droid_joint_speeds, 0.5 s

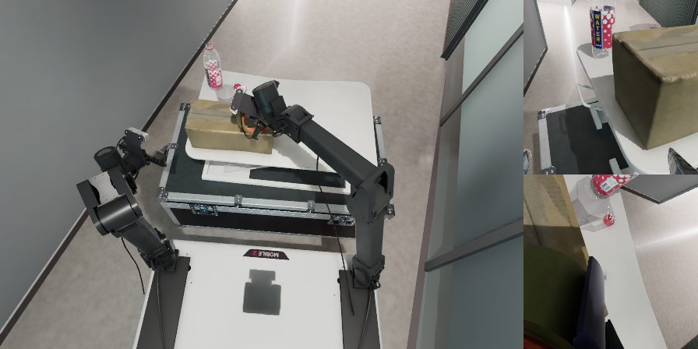R joints 45 112 109 -33 19 -43, 432 54 242, 74 32 -59, 67 -33 66, 15. L joints 36 86 28 39 56 16, 360 389 118, 91 -35 -22, -35 -94 2, 87. Camera -187 5 935, 48 3 -88, 8 -100 1

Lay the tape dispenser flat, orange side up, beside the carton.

[-0.46, 0.44, 0.84, -1.33, -0.44, -0.02, 1.00, 0.00, 0.00, 0.00, 0.00, 0.00, 0.00, 0.00]
